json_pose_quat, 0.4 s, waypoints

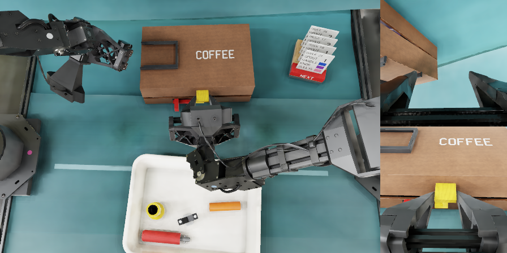R 127 -20 73, 93 6 -37, 6 -100 0, 28. L 244 186 113, 44 -24 -87, 50 87 1, 69. Camera -159 -11 792, 30 3 -95, 2 -100 -2
{"right": {"position": [0.127, -0.020, 0.073], "rotation": [0.019, -0.827, -0.024, -0.562], "gripper": 0.028}, "left": {"position": [0.244, 0.186, 0.113], "rotation": [0.251, 0.249, 0.934, -0.062], "gripper": 0.069}}

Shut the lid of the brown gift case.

{"right": {"position": [0.126, -0.022, 0.072], "rotation": [0.014, -0.827, -0.024, -0.562], "gripper": 0.025}, "left": {"rotation": [0.251, 0.248, 0.934, -0.063], "gripper": 0.068}}
